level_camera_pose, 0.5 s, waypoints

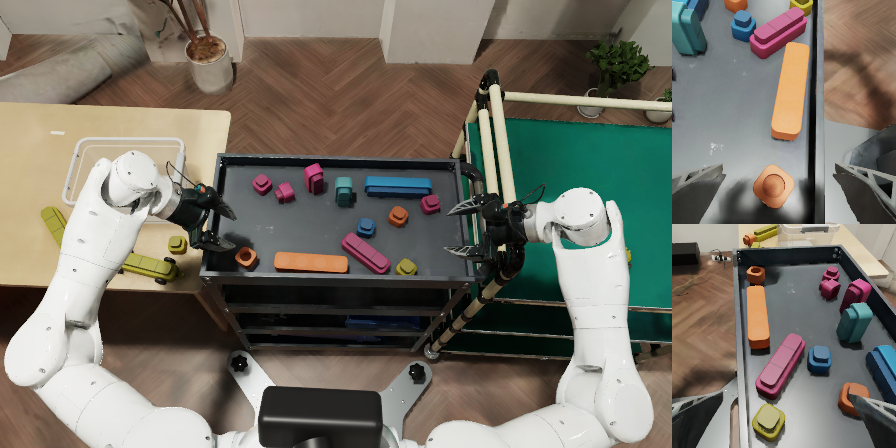R 270 898 441, -77 61 18, 20 -4 98, 75. L -205 940 459, 62 79 -2, 8 -9 -99, 66. Camera 1199, 2 89 45, 100 -3 0
R567725360423561518520496598075 L449735365562579498508491401066

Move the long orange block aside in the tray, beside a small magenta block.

L475759370518590461496461408066
